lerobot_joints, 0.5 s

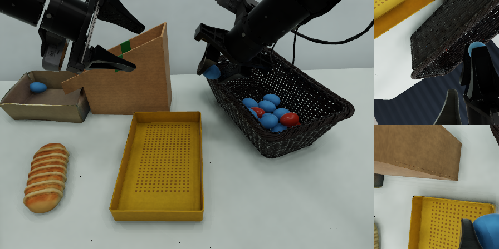R joints 21 128 -86 50 25 -18, 478 -24 149, 37 49 -79, 6 -86 -50, 37. L joints -4 119 -79 -68 58 -26, 439 110 221, 22 -79 -57, 83 -15 54, 64. Camera 29 13 416, 75 2 -66, 1 -100 -2
{"right_j1.pos": 20.6, "right_j2.pos": 128.4, "right_j3.pos": -86.3, "right_j4.pos": 49.6, "right_j5.pos": 25.3, "right_j6.pos": -17.9, "right_grip.pos": 37, "left_j1.pos": -3.7, "left_j2.pos": 119.0, "left_j3.pos": -78.8, "left_j4.pos": -68.4, "left_j5.pos": 57.6, "left_j6.pos": -25.7, "left_grip.pos": 64}

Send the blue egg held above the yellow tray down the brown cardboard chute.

{"right_j1.pos": 24.1, "right_j2.pos": 124.1, "right_j3.pos": -79.3, "right_j4.pos": 81.9, "right_j5.pos": 29.3, "right_j6.pos": -52.6, "right_grip.pos": 26, "left_j1.pos": -3.5, "left_j2.pos": 119.6, "left_j3.pos": -71.2, "left_j4.pos": -80.1, "left_j5.pos": 60.0, "left_j6.pos": -21.0, "left_grip.pos": 64}
